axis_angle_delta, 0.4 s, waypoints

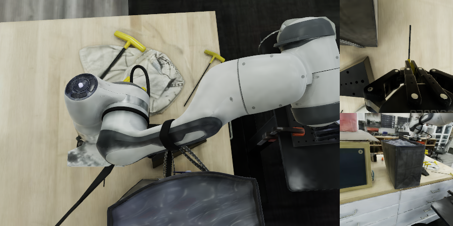R 766 144 146, 4 27 -96, 99 -12 0, 7. Camera 600 324 1131, -3 -28 -96, -99 11 0

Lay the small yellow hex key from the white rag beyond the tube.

position: 1.2 2.1 -8.4; rotation: 0.17 0.04 -0.98 5.1; gripper: 0.0
